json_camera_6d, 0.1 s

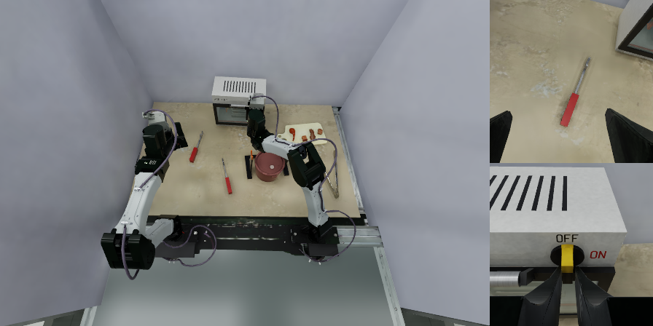R 47 -277 1017, 6 -88 47, 100 6 -1, 10. L -300 -109 869, -10 -62 78, 98 -17 -1, 88. Camera 979, 2 -47 -88
{"right": {"position": [0.047, -0.277, 1.017], "rotation": [0.014, -0.468, -0.884, 0.998, 0.057, -0.014], "gripper": 0.010}, "left": {"position": [-0.300, -0.109, 0.869], "rotation": [-0.141, -0.764, -0.630, 0.985, -0.174, -0.009], "gripper": 0.088}}

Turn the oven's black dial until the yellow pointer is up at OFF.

{"right": {"position": [0.049, -0.278, 1.017], "rotation": [-0.043, -0.468, -0.883, 0.997, 0.038, -0.068], "gripper": 0.026}, "left": {"position": [-0.300, -0.109, 0.869], "rotation": [-0.141, -0.764, -0.630, 0.985, -0.174, -0.009], "gripper": 0.088}}
